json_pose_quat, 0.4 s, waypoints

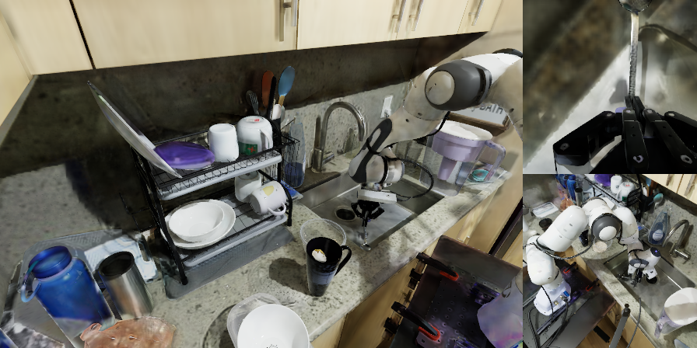R 439 -291 60, -9 19 -98, 90 43 0, 7. Camera 214 589 803, 58 -63 -52, -75 -67 -2
{"arm": {"position": [0.439, -0.291, 0.060], "rotation": [0.090, -0.529, -0.842, -0.054], "gripper": 0.007}}

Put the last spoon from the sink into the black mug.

{"arm": {"position": [0.451, -0.272, 0.169], "rotation": [0.002, -0.367, -0.918, -0.149], "gripper": 0.000}}
